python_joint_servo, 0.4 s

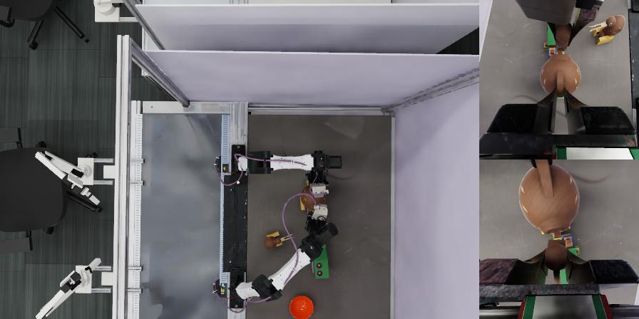R joints 42 121 111 -49 -20 -37, 357 61 136, 11 59 -80, 99 -11 6, 29. L joints 1 103 88 -70 56 84, 354 196 169, 7 -83 -55, -100 -9 0, 13. Camera 56 289 2009, -3 2 -100, 100 1 -3
right.servo_j([0.735, 2.112, 1.941, -0.853, -0.352, -0.649])
right.gripper.move(0.029)
left.servo_j([0.022, 1.790, 1.540, -1.213, 0.980, 1.463])
left.gripper.move(0.013)

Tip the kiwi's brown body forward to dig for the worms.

right.servo_j([0.744, 2.132, 1.980, -0.875, -0.346, -0.641])
right.gripper.move(0.000)
left.gripper.move(0.000)
